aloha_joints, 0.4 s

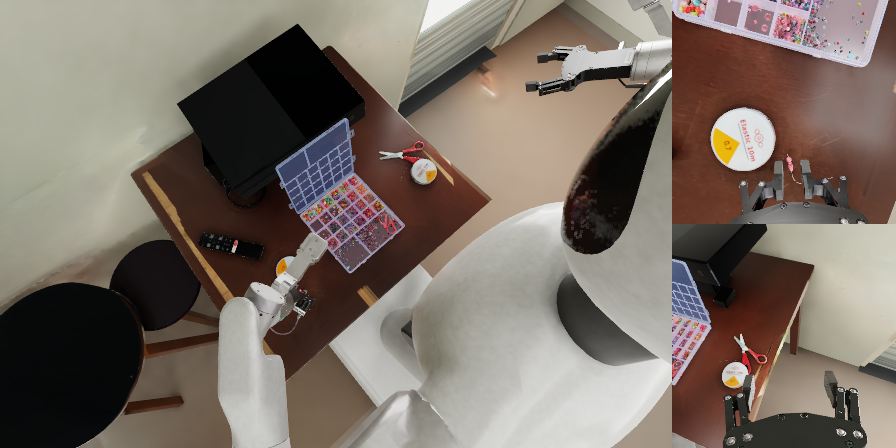R joints -50 28 78 -128 30 47 71, 258 -417 291, 76 33 -57, 39 -92 -2, 71. L joints 10 49 16 -126 24 52 -73, 257 200 34, 10 -27 -96, -94 -34 0, 18. Camera 142 185 800, 23 -19 -95, -63 -78 0
[0.174, 0.858, 0.288, -2.195, 0.419, 0.913, -1.274, 0.25, -0.873, 0.482, 1.369, -2.239, 0.518, 0.823, 1.245, 1.00]

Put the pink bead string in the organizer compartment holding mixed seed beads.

[-0.074, 0.936, 0.577, -2.177, 0.436, 1.053, -1.282, 0.23, -0.873, 0.482, 1.369, -2.239, 0.518, 0.823, 1.245, 1.00]
